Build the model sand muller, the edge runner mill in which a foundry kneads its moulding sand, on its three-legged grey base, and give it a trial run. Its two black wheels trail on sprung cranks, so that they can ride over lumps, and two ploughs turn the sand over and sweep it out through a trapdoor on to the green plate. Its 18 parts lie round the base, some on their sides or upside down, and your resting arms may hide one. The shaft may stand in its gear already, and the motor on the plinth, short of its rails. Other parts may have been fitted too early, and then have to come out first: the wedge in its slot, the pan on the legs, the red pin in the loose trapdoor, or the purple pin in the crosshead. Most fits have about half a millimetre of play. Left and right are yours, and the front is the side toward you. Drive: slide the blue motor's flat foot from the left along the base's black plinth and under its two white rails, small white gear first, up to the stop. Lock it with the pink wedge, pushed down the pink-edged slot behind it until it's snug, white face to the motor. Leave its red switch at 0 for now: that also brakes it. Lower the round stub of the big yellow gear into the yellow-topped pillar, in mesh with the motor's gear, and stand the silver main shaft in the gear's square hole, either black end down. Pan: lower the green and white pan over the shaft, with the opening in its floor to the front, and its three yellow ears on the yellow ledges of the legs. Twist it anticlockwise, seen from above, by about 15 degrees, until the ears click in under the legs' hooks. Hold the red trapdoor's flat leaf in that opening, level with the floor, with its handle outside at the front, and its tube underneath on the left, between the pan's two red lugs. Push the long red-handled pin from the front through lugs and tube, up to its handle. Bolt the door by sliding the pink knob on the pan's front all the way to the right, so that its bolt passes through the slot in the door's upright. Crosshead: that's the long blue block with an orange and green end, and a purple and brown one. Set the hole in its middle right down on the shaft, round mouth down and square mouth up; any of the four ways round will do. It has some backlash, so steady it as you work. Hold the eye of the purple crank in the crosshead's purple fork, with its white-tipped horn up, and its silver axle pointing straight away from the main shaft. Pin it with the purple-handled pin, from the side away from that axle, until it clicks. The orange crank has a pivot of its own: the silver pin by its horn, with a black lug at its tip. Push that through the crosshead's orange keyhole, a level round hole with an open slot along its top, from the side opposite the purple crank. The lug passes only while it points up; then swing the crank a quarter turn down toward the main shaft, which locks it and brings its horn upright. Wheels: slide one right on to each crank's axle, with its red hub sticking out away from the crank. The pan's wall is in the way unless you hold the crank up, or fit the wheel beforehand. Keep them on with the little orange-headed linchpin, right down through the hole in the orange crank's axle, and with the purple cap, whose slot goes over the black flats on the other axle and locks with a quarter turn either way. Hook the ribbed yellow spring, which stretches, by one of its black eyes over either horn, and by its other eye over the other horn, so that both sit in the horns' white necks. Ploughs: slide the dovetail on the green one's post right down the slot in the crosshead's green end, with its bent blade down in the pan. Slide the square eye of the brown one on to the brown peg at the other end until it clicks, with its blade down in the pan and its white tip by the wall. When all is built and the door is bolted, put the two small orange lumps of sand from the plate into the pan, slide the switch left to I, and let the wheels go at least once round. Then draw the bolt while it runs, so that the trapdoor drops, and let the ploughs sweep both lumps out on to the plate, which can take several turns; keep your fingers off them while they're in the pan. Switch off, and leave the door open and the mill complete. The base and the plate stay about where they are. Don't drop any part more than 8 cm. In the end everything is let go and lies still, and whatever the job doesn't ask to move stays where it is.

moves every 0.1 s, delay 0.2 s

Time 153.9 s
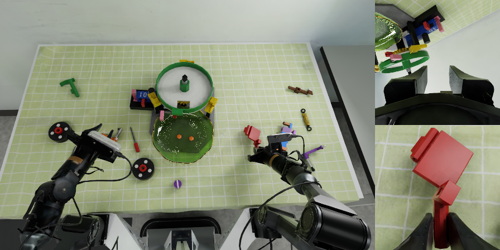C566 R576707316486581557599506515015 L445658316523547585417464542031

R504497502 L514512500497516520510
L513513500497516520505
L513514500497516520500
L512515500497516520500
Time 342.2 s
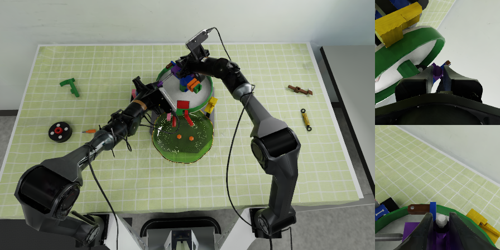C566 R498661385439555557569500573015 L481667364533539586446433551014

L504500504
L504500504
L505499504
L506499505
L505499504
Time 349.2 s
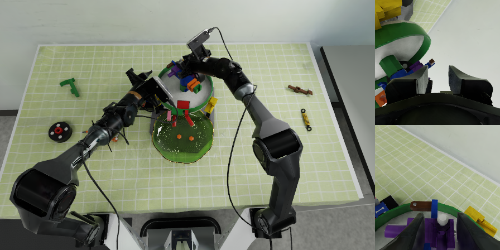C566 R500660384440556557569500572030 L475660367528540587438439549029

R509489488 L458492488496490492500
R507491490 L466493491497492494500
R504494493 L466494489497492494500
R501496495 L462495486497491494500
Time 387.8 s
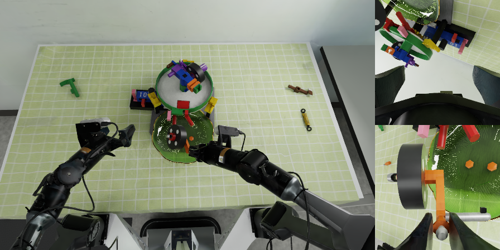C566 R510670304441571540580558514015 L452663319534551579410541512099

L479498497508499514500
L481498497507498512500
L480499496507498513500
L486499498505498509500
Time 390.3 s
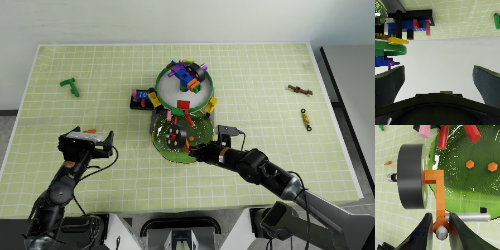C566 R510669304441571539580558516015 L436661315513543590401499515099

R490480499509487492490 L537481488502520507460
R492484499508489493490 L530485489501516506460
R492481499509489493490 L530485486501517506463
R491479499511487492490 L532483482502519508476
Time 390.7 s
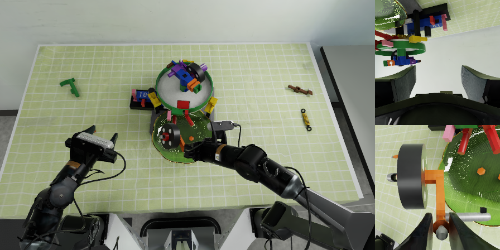C566 R506662303440571538580552530015 L445657313526542587406490533059

R494484500508490493490 L525486485502515506492
R493480500510490493490 L524485482502516508500
R493477499511488492490 L526484478503518509500
R492471500513487490490 L529481473504522511500
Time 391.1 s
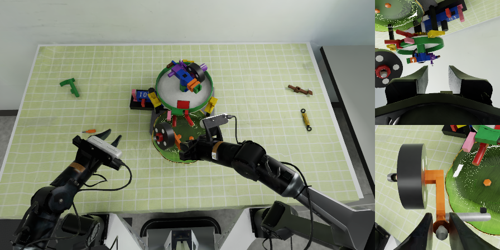C566 R503656302440571537578543544015 L454652309537543582414482548028

R492468499514486490490 L527480471504522512500
R496478500510491493490 L518486479503515510500
R499490501506495496490 L513487480504513510500
R501499501503498497490 L510487482504512509500
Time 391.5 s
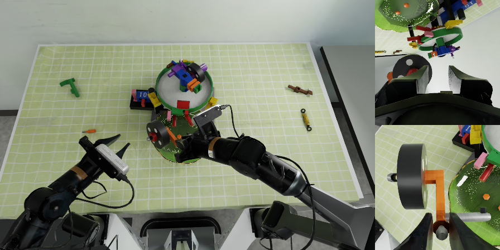C566 R500647302440570538574530560015 L462647302549545575429471564028

L510487482504512509500
L508490486503509506500
L509494493503507504500
L510496499503505503500
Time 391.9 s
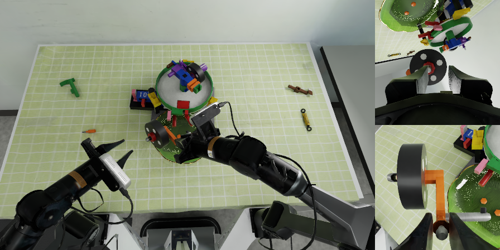C566 R500645302441570539573527563015 L466643296554546571441461571028

L512496500502505502500
L512496503502504502500
L512496504502503502500
L512496504502503501500
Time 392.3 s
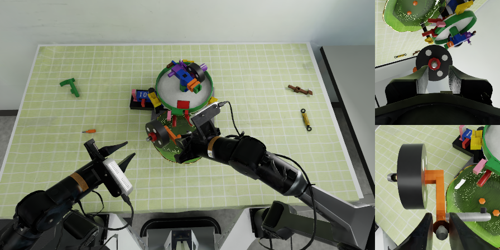C566 R500645302441571539573526563015 L468642295556546569447457573028

L512496505502503501500
L510497504502503501500
L508497503
L505497502
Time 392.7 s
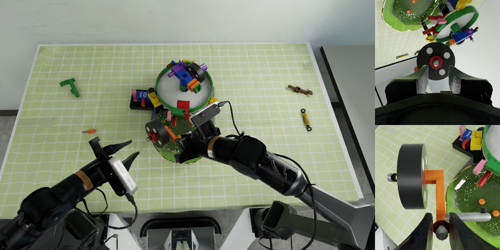C566 R500645302441571539573526563015 L470642296557546568449454573028

L504498501
L504498501
L504498501
L504498501
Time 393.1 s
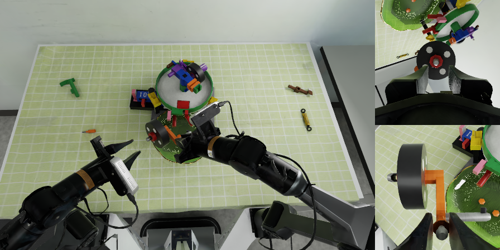C566 R500645302441571539573526563015 L471642296558545568450453573028

L503498500
L502499500
hold
hold
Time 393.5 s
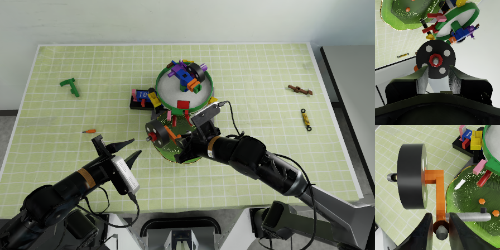C566 R500645302441571539573526563015 L472641297558545568451453573028

hold
hold
L504503503
L508505507499499500500
L510508510
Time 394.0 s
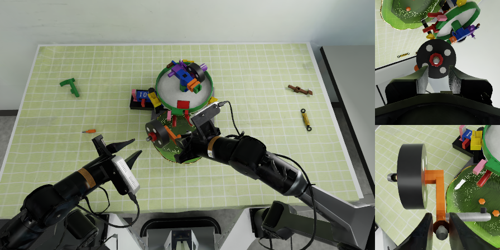C566 R500645302441571539573526563015 L472641297558545567451453574028

L510509512
L506507508
L505508507
L504509506
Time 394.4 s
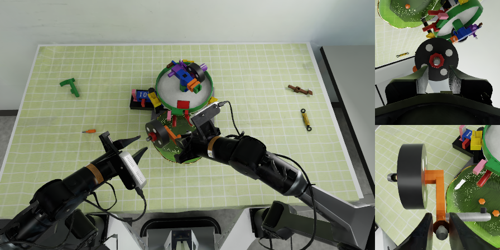C566 R500645302441571539573526563015 L476642300558545567450454574028

L504510507
L502509505
L501509504
L501509505
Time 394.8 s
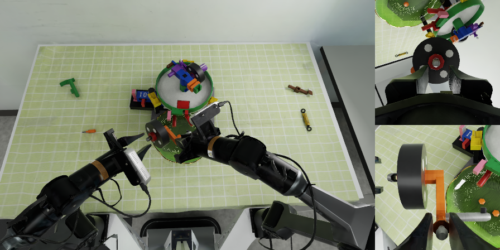C566 R500645302441571539573526563015 L478643302559545567450454574028

L502510506
L503509505
L501508504
L499507502
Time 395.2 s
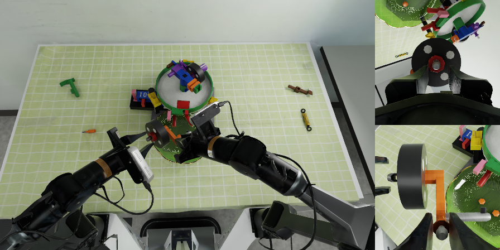C566 R500645302441571539573526563015 L479644303559545567451454574028

L497506501
L497506500
L497506500
L497506500
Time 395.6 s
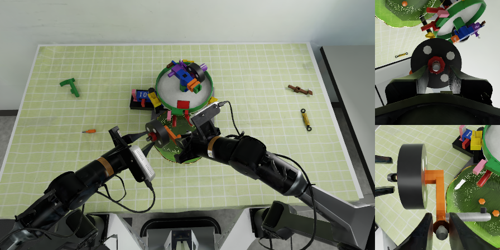C566 R500645302441571539573526563015 L480645304559545567451454574028

L498505500
L499502500
hold
L500500500500499500472
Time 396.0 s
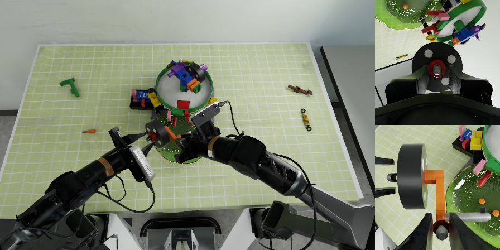C566 R500645302441571539573526563015 L479646304558546567451454574028

L500500500500499500472
L499500500500499500487
L499500500500500500490
L499500500500500500490
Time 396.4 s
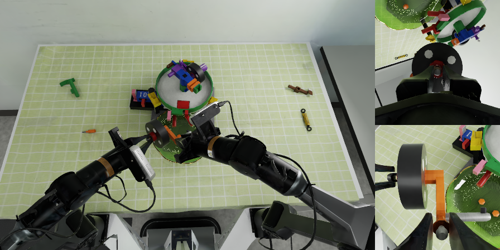C566 R500645302441571540573525563015 L479646304558546568450454574012

L500501500500501501490
hold
hold
hold
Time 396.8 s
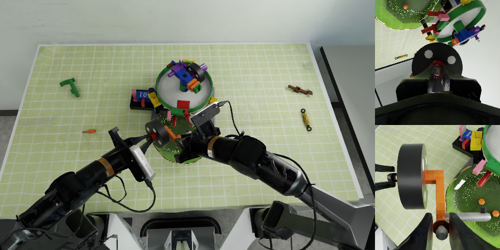C566 R500645302441571540573525563015 L479646304558546567450455574012

hold
hold
R500500500500500500514
R500500500500500500513
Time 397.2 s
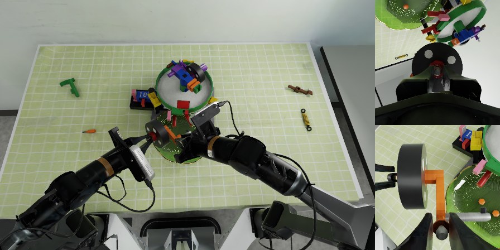C566 R500645302441571540573525563015 L479646304558546567450455574012

R500500500500500500509
R501503499 L501496501
R501503499 L502494502501499497490
R501503499 L501493501502499497490
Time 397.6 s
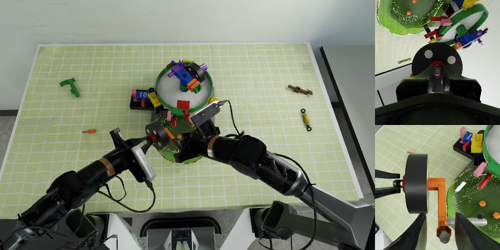C566 R500644303441570540573526563026 L479649304557549566453454575012

R501503499 L501493501501499497490
R501503499 L501494502
R501503499 L501495501
R501503499 L500495501
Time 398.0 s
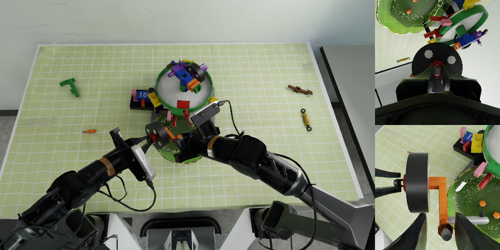C566 R500644303441570540573526563026 L479649304557549566451456575012

R501503499 L500496500
R501503500 L500497500
R501502500 L500497500
L500498500
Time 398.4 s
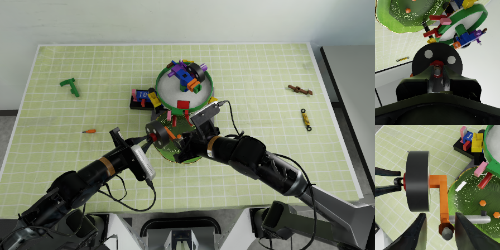C566 R500645302441570540573526563026 L479648304557548567451455575012

hold
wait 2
R507492495
R514483490
R518473487
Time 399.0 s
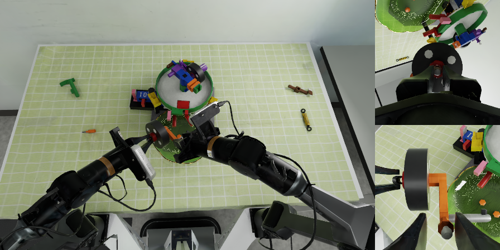C566 R500645302441570540573526563026 L479648304557548567451455574012

R518466488
R514464495503498502500
R510465502505496502500
R506476515510493503500
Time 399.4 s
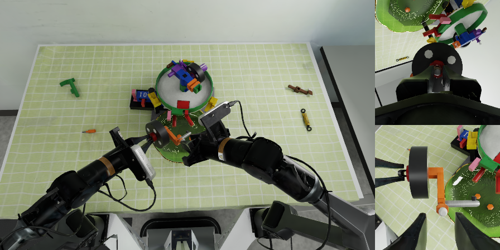C566 R506638299442571540573525563026 L479648304557548567451455574012

R504485525514492504500
R506496533518494505500
R509502538520496505500
R508501529516498505500
